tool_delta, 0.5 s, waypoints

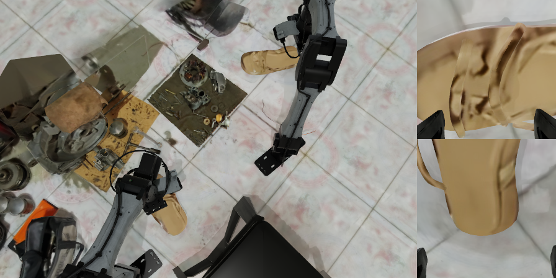R 326 932 626, 1 100 0, -20 1 98, 98. L -180 970 76, 1 100 1, 43 1 -90, 70. Camera 1036, 0 96 27, 100 0 0

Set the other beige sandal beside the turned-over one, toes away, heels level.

R500500501500500500501 L435496415514565476499
